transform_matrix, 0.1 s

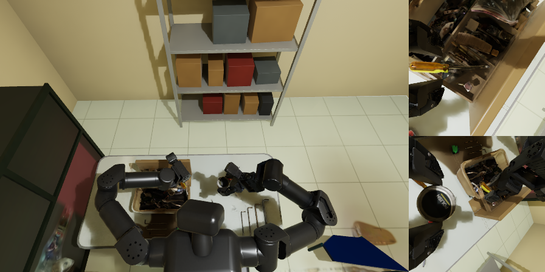R 357 -95 274, 32 56 -77, 87 -50 0, 68. L 420 141 149, 17 11 -98, 58 -82 1, 45. Camera -112 -24 1392, 57 2 -82, 0 -100 -2
right matrix: 0.383 0.868 0.317 0.357 0.664 -0.497 0.558 -0.095 0.642 -0.003 -0.767 0.274; gripper: 0.068
left matrix: 0.799 0.578 0.166 0.420 0.567 -0.816 0.111 0.141 0.200 0.005 -0.980 0.149; gripper: 0.045

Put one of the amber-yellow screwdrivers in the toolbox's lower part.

right matrix: 0.382 0.868 0.316 0.357 0.665 -0.496 0.558 -0.095 0.642 -0.003 -0.767 0.274; gripper: 0.057
left matrix: 0.796 0.583 0.163 0.420 0.571 -0.812 0.120 0.141 0.203 -0.002 -0.979 0.145; gripper: 0.000
